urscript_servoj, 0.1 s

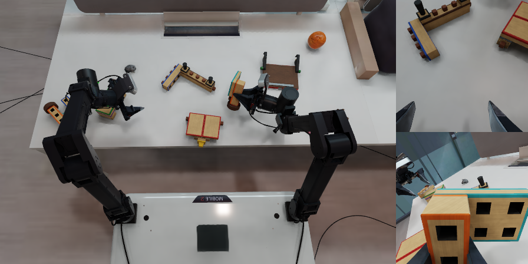R joints 7 115 49 61 -60 19, 424 -106 116, 40 91 -5, 82 -38 -43, 31. L joints 14 102 77 -48 47 74, 399 276 119, 35 -66 -66, -90 -43 -5, 82. Camera -42 57 907, 36 -1 -93, -1 -100 1
servoj([0.1194, 2.0048, 0.8495, 1.0625, -1.0418, 0.3401]) # right
rq_move(165) # right
servoj([0.2463, 1.7865, 1.3408, -0.8331, 0.8269, 1.2948]) # left
rq_move(18) # left

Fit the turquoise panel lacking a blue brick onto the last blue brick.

servoj([0.2043, 1.9651, 0.8591, 1.0157, -1.0026, 0.5272]) # right
rq_move(255) # right
servoj([0.1794, 1.8534, 1.4169, -0.9223, 0.9081, 1.4497]) # left
rq_move(16) # left
